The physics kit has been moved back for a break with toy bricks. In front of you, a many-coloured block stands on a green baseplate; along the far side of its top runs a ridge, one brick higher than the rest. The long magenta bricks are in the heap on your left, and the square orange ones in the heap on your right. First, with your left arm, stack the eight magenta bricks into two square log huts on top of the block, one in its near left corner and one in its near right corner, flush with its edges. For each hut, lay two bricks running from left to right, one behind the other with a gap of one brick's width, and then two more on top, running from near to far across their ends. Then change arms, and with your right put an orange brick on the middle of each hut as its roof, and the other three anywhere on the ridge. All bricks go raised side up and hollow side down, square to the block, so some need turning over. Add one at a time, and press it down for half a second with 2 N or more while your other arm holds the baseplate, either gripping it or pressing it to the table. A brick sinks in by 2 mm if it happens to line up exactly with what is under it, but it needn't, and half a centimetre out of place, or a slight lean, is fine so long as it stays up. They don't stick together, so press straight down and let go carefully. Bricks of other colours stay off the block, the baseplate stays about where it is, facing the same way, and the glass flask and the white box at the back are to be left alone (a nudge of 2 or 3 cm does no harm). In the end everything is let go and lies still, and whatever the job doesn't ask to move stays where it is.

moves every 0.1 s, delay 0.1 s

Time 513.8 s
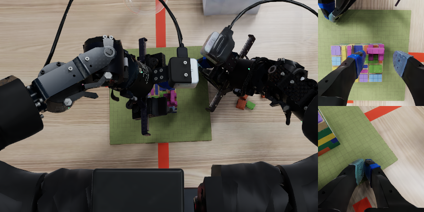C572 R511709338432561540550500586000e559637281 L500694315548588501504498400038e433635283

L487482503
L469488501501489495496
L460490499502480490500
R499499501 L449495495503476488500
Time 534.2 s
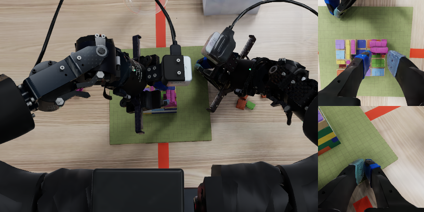C572 R511708338432561540550500586000e559637281 L498694316549587502505500400022e431634283

L499505497
L500502497
L499502497
L500502497
L500502497
L500502498
L500501498
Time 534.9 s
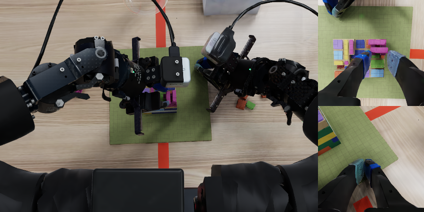C572 R511708338431561539550500586000e559637281 L497695316550587502505499400022e431634283

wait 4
L498500502
L497499504501500501490
L497499504
L499499504
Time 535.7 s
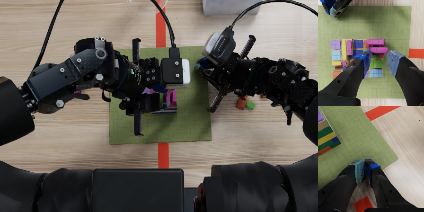C572 R511708338431561539550500587000e559637281 L497695315550587501504499400022e431634283

L499499503
L499499503
L499499503
L499499502
L499499502
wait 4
R500501500 L500501500
R501502499 L500502500
R503505498 L499503499
R503508496 L499504498500500501490
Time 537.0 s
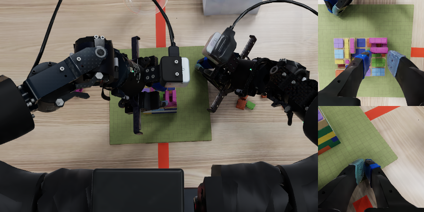C572 R511708338431560540550500586000e559637281 L497695316549587502504500400022e431634283

R502507496 L497505497500500502490
R502507495 L495507496499500503490
R502507495499499497500 L495507496
R502507495499499497500 L495506496
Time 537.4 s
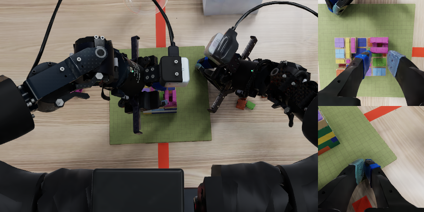C572 R511708338430559541551500586000e558638281 L497695316549587502504501400022e431634283

R502507495499499497500 L495506496
R502507495498500497500 L496506496
R502507495498500498500 L496506496
R502507495498500498500 L495506496
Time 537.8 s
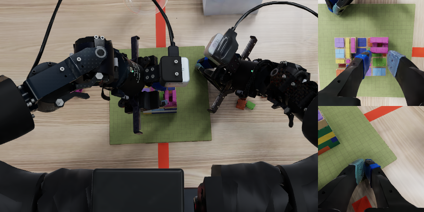C572 R511708338430558541551500586000e558638281 L497695316549587502504500400022e431634283

R503507495498499497500 L496506496
R503507495498499497500 L496506496
R503507496498499497500 L496506496
R503507496498499497500 L496506496
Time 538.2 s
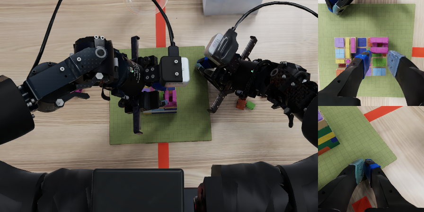C572 R511708338430558541551500586000e558638281 L497695316549587503504500400022e431634283

R503507496498499497500 L496506496
R503507496499499496500 L496506496
R503507496499499496500 L496506496
R502507495498499497500 L496506496
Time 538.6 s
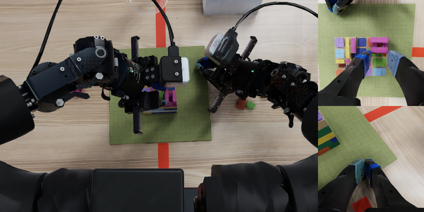C572 R511708338430558541551500586000e558638281 L497695316549587503504500400022e431634283

R503507495498499497500 L496505496
R503507495498499497500 L496506496
R503506495498499497500 L499502499500500501490
R503507495498499497500 L502498501500500499490
R503507495498499497500 L502498501
R503506496498499497500 L502498501
R501502498498499497500 L502496501
R500498500498499497500 L501493501
L502493502
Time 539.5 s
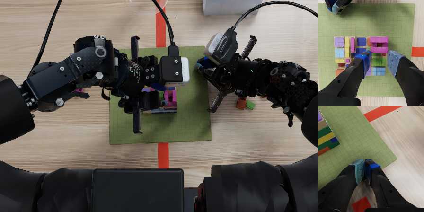C572 R511708338430559541551500586000e558637281 L496695316548588502504500400022e431634283

R499498499 L502495503
R499499500 L503495503
L504495503
L504495503
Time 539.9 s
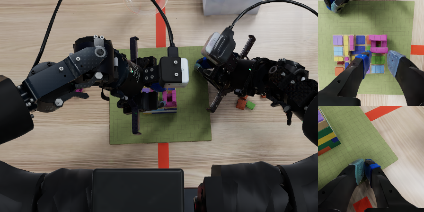C572 R511709338431561540550500587000e559637281 L496695316547588502504500400022e431633283

L504495503
L503496502
L502497501
L502498501
hold
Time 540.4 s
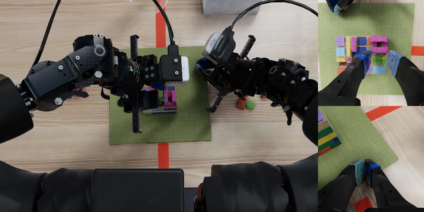C572 R511708338431561539550500587000e559637281 L496694316548588502504500400022e431633283

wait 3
L502502496500501499490
L503503493499501498490
L502505493
L500505496
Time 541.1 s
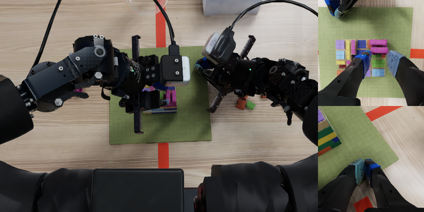C572 R511708337431561539550501587000e559637281 L498694316550586502504500400022e431634283

L499504497
L499504497
L500503497
L499503497
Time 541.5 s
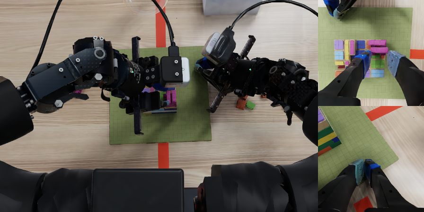C572 R511708337431561539550501587000e559637281 L497695316551586502504500400022e431634283

L500502497
L500502497
hold
hold
